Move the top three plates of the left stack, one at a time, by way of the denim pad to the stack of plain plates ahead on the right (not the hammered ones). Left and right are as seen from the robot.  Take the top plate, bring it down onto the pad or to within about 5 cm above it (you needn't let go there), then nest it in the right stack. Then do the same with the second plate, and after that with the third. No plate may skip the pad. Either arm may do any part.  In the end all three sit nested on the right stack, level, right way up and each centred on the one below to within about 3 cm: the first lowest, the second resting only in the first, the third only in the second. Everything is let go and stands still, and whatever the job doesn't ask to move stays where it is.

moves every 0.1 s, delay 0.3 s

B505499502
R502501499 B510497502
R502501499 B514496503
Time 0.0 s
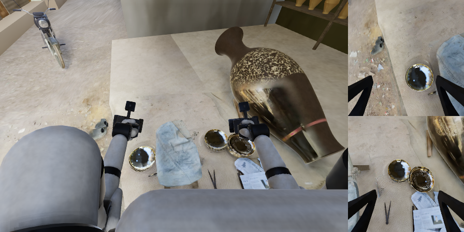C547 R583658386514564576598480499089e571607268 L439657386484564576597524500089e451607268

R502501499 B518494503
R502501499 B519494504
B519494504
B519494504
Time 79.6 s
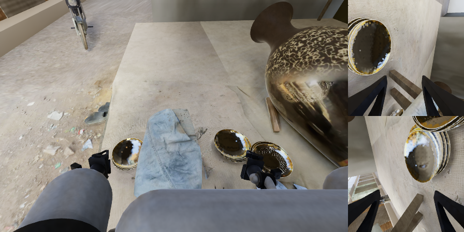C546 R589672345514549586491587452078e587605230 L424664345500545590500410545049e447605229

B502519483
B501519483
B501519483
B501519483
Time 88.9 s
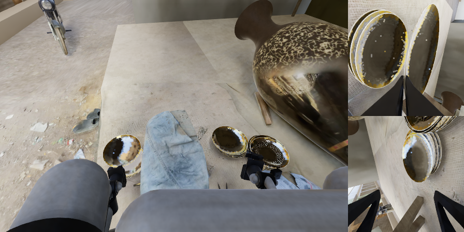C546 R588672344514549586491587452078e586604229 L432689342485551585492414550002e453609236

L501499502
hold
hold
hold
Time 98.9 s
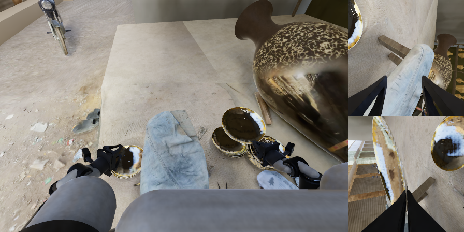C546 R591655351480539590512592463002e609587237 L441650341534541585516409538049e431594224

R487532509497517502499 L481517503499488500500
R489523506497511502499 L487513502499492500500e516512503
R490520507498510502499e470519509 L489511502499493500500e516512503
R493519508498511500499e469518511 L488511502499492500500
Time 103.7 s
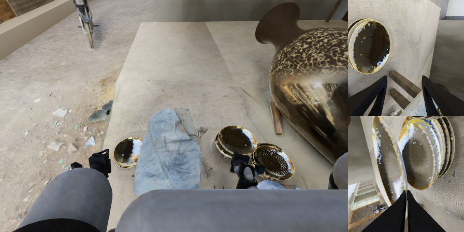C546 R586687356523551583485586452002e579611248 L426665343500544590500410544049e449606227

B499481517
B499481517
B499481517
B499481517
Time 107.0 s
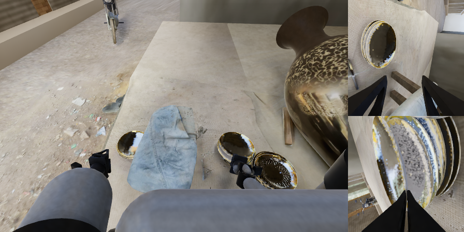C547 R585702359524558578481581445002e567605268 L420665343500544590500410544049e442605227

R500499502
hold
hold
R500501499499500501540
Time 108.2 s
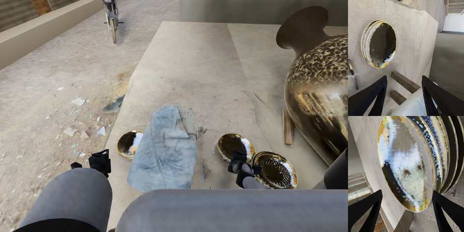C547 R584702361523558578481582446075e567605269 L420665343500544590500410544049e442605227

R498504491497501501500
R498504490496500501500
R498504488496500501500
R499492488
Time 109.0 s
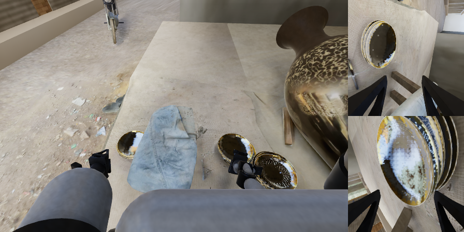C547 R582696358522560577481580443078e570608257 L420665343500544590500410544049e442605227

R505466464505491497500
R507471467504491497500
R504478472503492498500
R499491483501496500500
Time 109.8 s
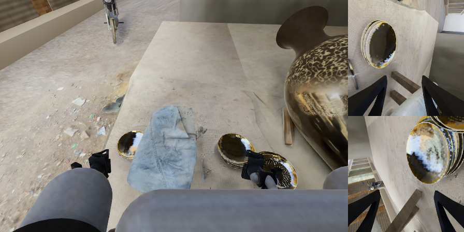C547 R585673343513550586493587451078e582606228 L420665343500544590500410544049e442605227

R499503499
R499502499
R498502499
hold
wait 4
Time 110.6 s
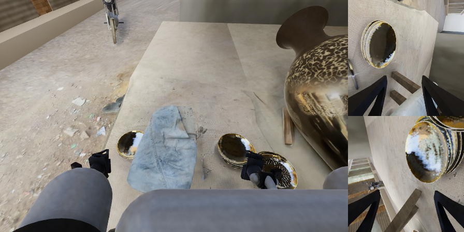C547 R585673343513550586492587451078e582606228 L420665343500544590500410544049e442605227

hold
hold
hold
hold
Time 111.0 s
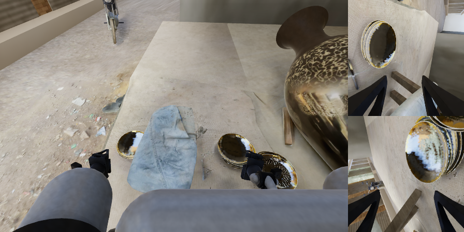C547 R585673343513550586492587451078e582606228 L420665343500544590500410544049e442605227

hold
hold
hold
hold
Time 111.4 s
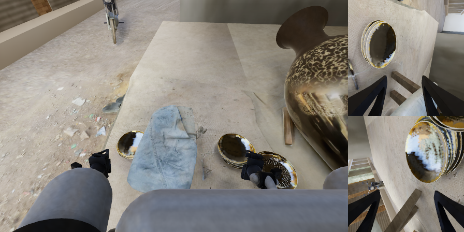C547 R585673343513550586492587451078e582606228 L420665343500544590500410544049e442605227

hold
hold
hold
hold
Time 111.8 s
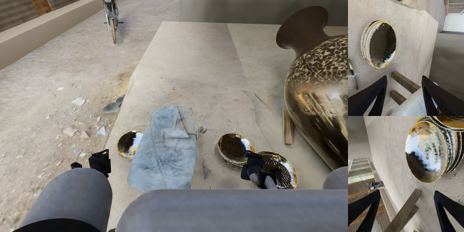C547 R585673343513550586492587451078e582606228 L420665343500544590500410544049e442605227

done
